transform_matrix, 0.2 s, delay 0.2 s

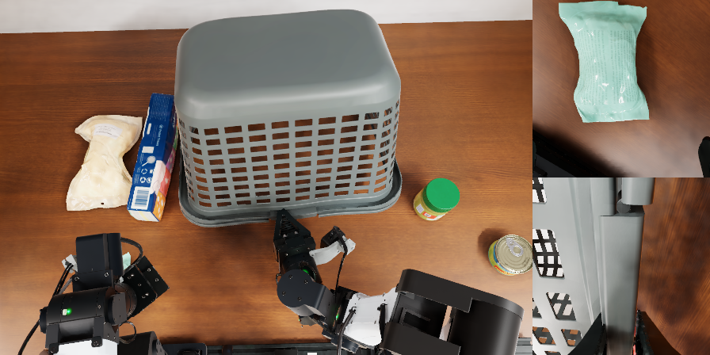R 251 5 93, 94 25 -24, -24 -3 -97, 17. L 114 279 101, 19 13 -97, 61 -79 2, 95. Camera 24 34 895, 36 0 -93, -2 -100 -1
right matrix: 0.252 -0.242 0.937 0.251 -0.967 -0.034 0.252 0.005 -0.029 -0.970 -0.242 0.093; gripper: 0.017
left matrix: 0.768 0.613 0.188 0.114 0.600 -0.790 0.125 0.279 0.225 0.017 -0.974 0.101; gripper: 0.095

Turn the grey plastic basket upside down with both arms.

right matrix: 0.293 -0.331 0.897 0.244 -0.955 -0.154 0.255 0.005 0.053 -0.931 -0.361 0.059; gripper: 0.000
left matrix: 0.766 0.614 0.189 0.114 0.602 -0.789 0.126 0.279 0.226 0.017 -0.974 0.101
